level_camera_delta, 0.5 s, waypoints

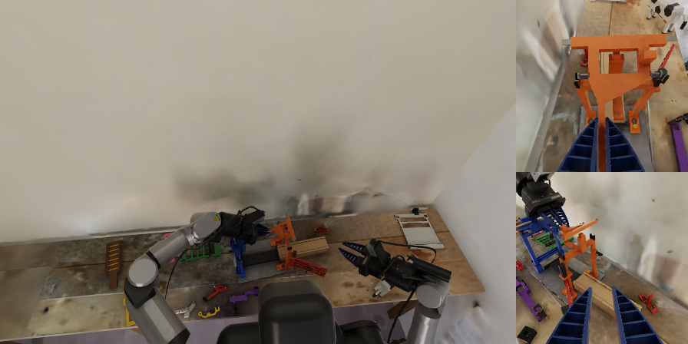R 287 934 421, -72 32 61, 65 0 76, 22. L 5 989 519, 78 61 16, 20 0 -98, 7. Camera 1203, -2 76 65, 100 3 0

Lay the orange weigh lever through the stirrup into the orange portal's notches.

R500500500500500500501 L492502498501500501493
